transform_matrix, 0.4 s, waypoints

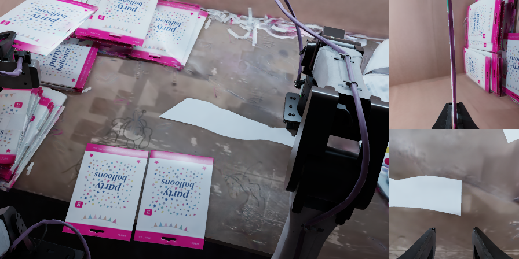R 376 -244 59, -3 -4 -100, 8 -100 4, 32. L 312 305 266, 94 -8 -35, -34 3 -94, 4. Camera -78 -127 833, 46 12 -88, 25 -97 0
right matrix: 0.997 0.078 -0.030 0.376 0.076 -0.996 -0.039 -0.244 -0.033 0.036 -0.999 0.059; gripper: 0.032
left matrix: -0.082 -0.344 0.935 0.312 -0.997 0.029 -0.077 0.305 -0.001 -0.938 -0.345 0.266; gripper: 0.004

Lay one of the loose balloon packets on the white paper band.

right matrix: 1.000 0.000 -0.015 0.387 -0.001 -1.000 -0.004 -0.244 -0.015 0.004 -1.000 0.048; gripper: 0.030
left matrix: -0.083 -0.343 0.935 0.312 -0.997 0.031 -0.077 0.305 -0.003 -0.939 -0.345 0.266; gripper: 0.000
